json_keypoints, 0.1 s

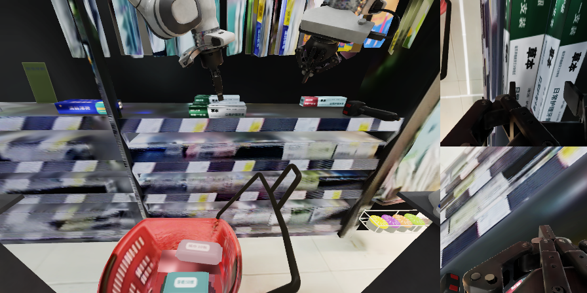R 331 -294 158, 43 1 -90, 56 78 28, 0. L 428 -16 85, 21 -22 -95, 98 10 20, 57. Camera -217 -4 198, 88 -2 -47, -2 -100 1
{"right": {"points": [279.7, -295.9, 266.1, 325.1, -302.1, 154.7, 336.5, -286.3, 160.4]}, "left": {"points": [402.7, 10.5, 199.6, 465.7, -12.1, 92.9, 391.0, -19.9, 77.9]}}

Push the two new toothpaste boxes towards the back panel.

{"right": {"points": [287.9, -227.9, 240.6, 328.7, -230.4, 127.3, 343.0, -216.3, 134.1]}, "left": {"points": [355.8, 82.2, 182.7, 410.0, 34.4, 85.3, 375.7, 25.7, 77.2]}}
